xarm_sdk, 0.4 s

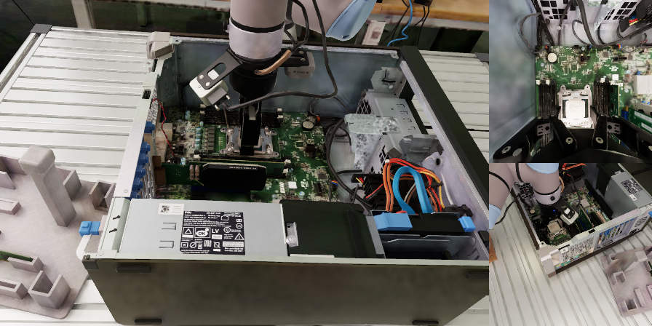R 325 -57 33, 2 0 -100, 100 0 2, 67. Camera 810 -105 492, -67 7 -73, 2 100 8
arm.set_servo_cartesian([325.0, -56.5, 32.6, 179.0, 0.2, 89.8])
arm.set_gripper_position(646)

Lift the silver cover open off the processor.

arm.set_servo_cartesian([325.0, -56.6, 32.0, 179.0, 0.1, 89.8])
arm.set_gripper_position(543)
